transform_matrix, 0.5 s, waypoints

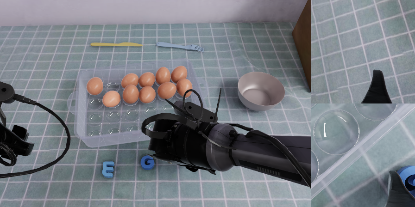R 309 -17 16, 35 -22 -91, -54 -84 -1, 31. L 293 329 139, 55 8 -83, -23 -94 -24, 51. Camera 48 48 543, 61 1 -79, 0 -100 -2
right matrix: 0.765 -0.542 0.349 0.309 -0.496 -0.840 -0.219 -0.017 0.412 -0.005 -0.911 0.016; gripper: 0.031
left matrix: 0.807 -0.227 0.546 0.293 -0.322 -0.943 0.083 0.329 0.496 -0.243 -0.834 0.139; gripper: 0.051

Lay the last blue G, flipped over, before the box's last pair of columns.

right matrix: 0.761 -0.538 0.362 0.313 -0.488 -0.843 -0.226 -0.020 0.427 -0.004 -0.904 0.016; gripper: 0.025
left matrix: 0.795 -0.212 0.568 0.298 -0.321 -0.942 0.098 0.331 0.514 -0.260 -0.817 0.142; gripper: 0.052
